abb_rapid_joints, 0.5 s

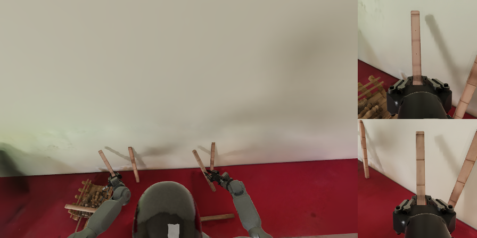R joints -51 59 15 74 14 -13 -33, 588 -212 208, 68 52 -51, 61 -79 1, 22. L joints 42 -44 14 -81 -71 -5 -50, 604 464 250, 75 48 -46, 54 -84 0, 22. Camera -65 -30 1504, 68 -1 -74, -5 -100 -4
T_ROB_R: MoveAbsJ [-51.0,59.4,15.4,74.3,14.1,-13.3,-33.1], vmax, fine, tool0;
T_ROB_R: g_MoveTo 21.7;
T_ROB_L: MoveAbsJ [41.8,-43.7,13.8,-80.8,-71.4,-4.9,-50.4], vmax, fine, tool0;
T_ROB_L: g_MoveTo 21.7;

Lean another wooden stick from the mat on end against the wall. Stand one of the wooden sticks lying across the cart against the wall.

T_ROB_R: MoveAbsJ [-55.3,71.7,20.1,74.2,14.0,-2.5,-15.1], vmax, fine, tool0;
T_ROB_R: g_MoveTo 7.4;
T_ROB_L: MoveAbsJ [43.5,-46.1,17.3,-70.0,-58.4,-18.9,-31.9], vmax, fine, tool0;
T_ROB_L: g_MoveTo 8.5;
